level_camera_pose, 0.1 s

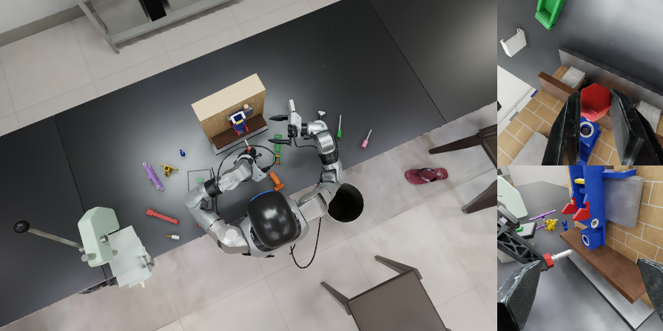R 77 1023 366, -99 13 7, 8 12 99, 82. L 2 1076 294, 20 77 60, -76 51 -41, 21. Camera 1189, -1 98 22, 100 1 0
R519756341401513507508512599082 L500769324520577560424551459021

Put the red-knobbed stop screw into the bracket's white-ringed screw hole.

R521755343401514509511511599082 L499768328515576564422549460009
